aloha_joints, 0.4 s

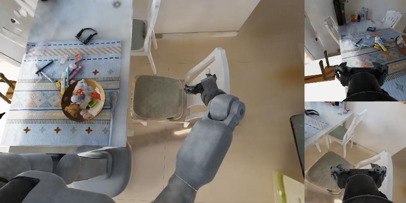R joints -128 8 86 63 41 -10 -53, 436 -742 197, 68 8 -73, 37 -90 24, 102. L joints 129 -70 -74 -136 -27 31 31, 300 340 133, 78 -22 -59, -28 -96 -1, 102. Camera 151 -565 860, 25 5 -97, 1 -100 -5
[2.251, -1.230, -1.288, -2.373, -0.479, 0.536, 0.536, 1.00, -2.239, 0.138, 1.499, 1.098, 0.719, -0.178, -0.923, 1.00]

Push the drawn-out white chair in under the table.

[2.251, -1.230, -1.288, -2.373, -0.479, 0.536, 0.536, 1.00, -2.231, 0.104, 1.448, 0.952, 0.870, -0.217, -0.858, 1.00]
